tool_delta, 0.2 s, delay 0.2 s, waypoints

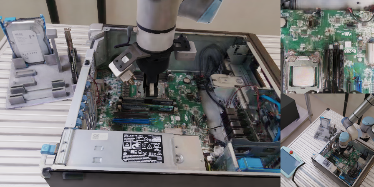R 49 417 386, 2 100 0, 0 0 -100, 6. Camera 472, 5 72 69, 100 -7 0

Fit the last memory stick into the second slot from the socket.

R500499488500502500501
